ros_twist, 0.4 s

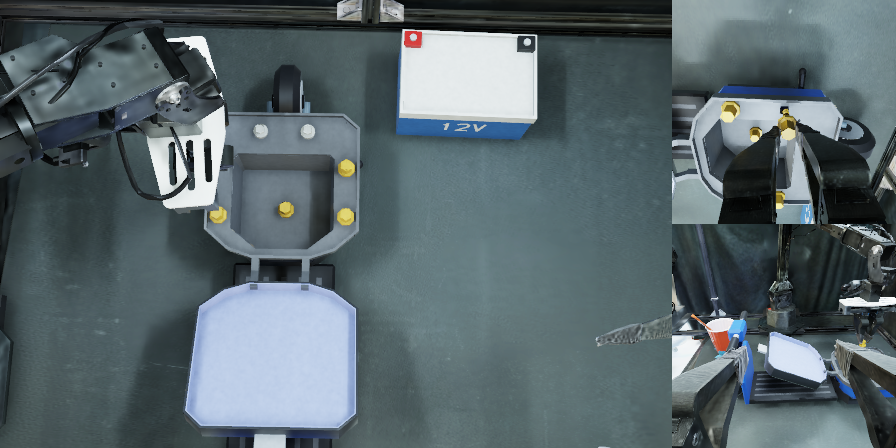R -1 -170 308, 1 100 4, 100 -1 1, 69. L 221 144 125, 0 0 -100, 100 10 0, 11. Camera 9 18 883, 19 1 -98, 2 -100 -1

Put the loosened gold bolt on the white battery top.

right_twist: {linear: {x: 0.000, y: 0.000, z: 0.000}, angular: {x: 0.00, y: 0.00, z: 0.00}}
right_gripper: {position: 0.069}
left_twist: {linear: {x: 0.002, y: 0.000, z: 0.016}, angular: {x: 0.00, y: 0.00, z: -0.01}}
left_gripper: {position: 0.000}
